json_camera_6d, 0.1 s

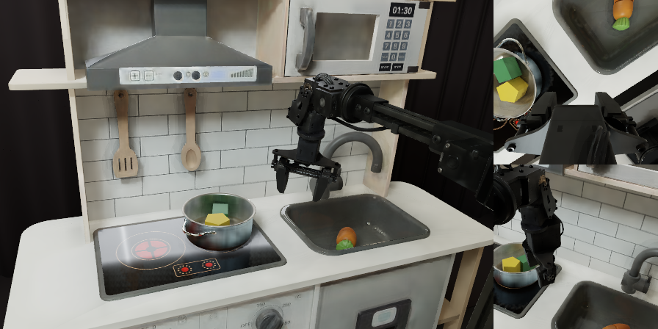R 82 34 644, -8 84 53, 95 22 -22, 44. Camera 384, 4 -93 -37
{"arm": {"position": [0.082, 0.034, 0.644], "rotation": [0.301, -0.487, 0.820, 0.950, 0.224, -0.216], "gripper": 0.044}}

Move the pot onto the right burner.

{"arm": {"position": [0.084, 0.037, 0.644], "rotation": [0.299, -0.468, 0.831, 0.952, 0.204, -0.228], "gripper": 0.045}}
